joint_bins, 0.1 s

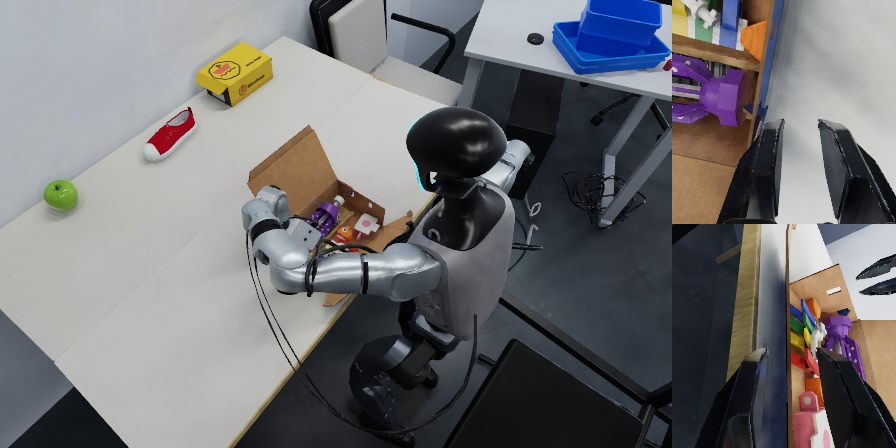R joints -13 -66 81 -40 -42 16 -25, 120 -16 45, 48 83 -28, 51 -1 86, 29. L joints -95 61 -87 21 -1 -50 -72, 289 153 96, -7 -4 -100, -23 97 -2, 22. Camera -145 516 958, 37 -46 -81, -78 -63 0

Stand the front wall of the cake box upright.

122 130 126 136 135 122 127 94 131 135 126 124 118 135 126 70
